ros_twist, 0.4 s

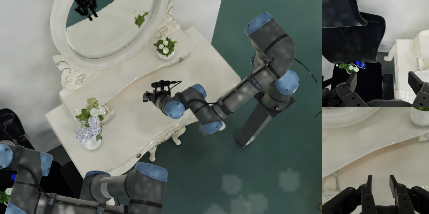R 344 3 320, 69 -5 -72, -30 -92 -23, 33. L 371 630 566, 46 1 -89, 2 -100 0, 88. Camera -274 375 1902, 31 -22 -93, -57 -82 0

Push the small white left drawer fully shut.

right_twist: {linear: {x: -0.059, y: 0.246, z: -0.125}, angular: {x: -0.34, y: -0.46, z: 0.56}}
right_gripper: {position: 0.032}
left_twist: {linear: {x: 0.000, y: 0.000, z: 0.000}, angular: {x: 0.00, y: 0.00, z: 0.00}}
left_gripper: {position: 0.088}
